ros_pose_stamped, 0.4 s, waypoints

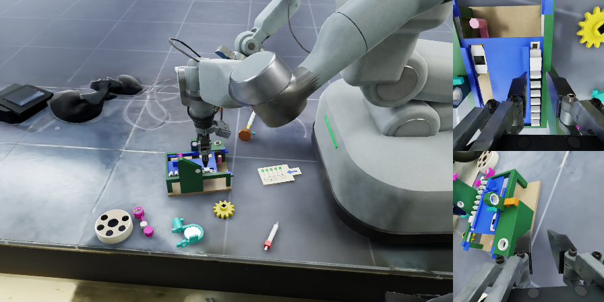R 410 -202 119, 47 58 -66, 33 -81 -48, 21. L 421 32 111, 0 2 -100, -12 99 2, 22. Camera 368 863 873, -1 -76 -65, -100 2 0
right_pose: {position: {x: 0.4097, y: -0.2022, z: 0.1189}, orientation: {x: -0.906, y: -0.090, z: -0.291, w: 0.293}}
right_gripper: {position: 0.0213}
left_pose: {position: {x: 0.4211, y: 0.0318, z: 0.1109}, orientation: {x: -0.060, y: 0.998, z: 0.009, w: 0.000}}
left_gripper: {position: 0.0224}

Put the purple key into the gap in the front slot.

right_pose: {position: {x: 0.3732, y: -0.2490, z: 0.0741}, orientation: {x: -0.932, y: 0.019, z: -0.343, w: 0.118}}
right_gripper: {position: 0.0202}
left_pose: {position: {x: 0.4211, y: 0.0319, z: 0.1109}, orientation: {x: -0.060, y: 0.998, z: 0.009, w: 0.001}}
left_gripper: {position: 0.0232}
